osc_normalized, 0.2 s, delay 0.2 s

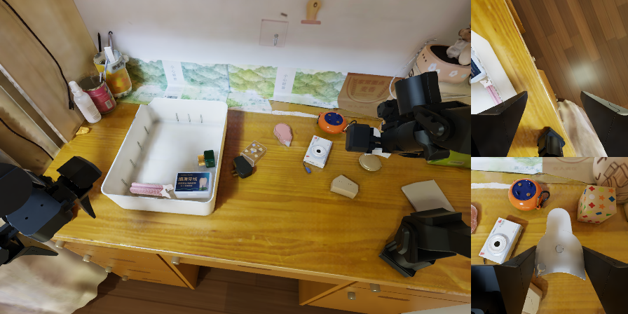R 238 -358 95, 55 -1 -84, -1 -100 1, 50. L -80 229 164, -11 -24 -97, -91 42 0, 70. Camera -186 -62 566, 59 8 -81, 13 -99 0

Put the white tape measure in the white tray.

[0.003, 0.340, 0.045, 0.022, -0.017, 0.126, 0.79, 0.000, 0.000, 0.000, 0.000, 0.000, 0.000, -0.64]
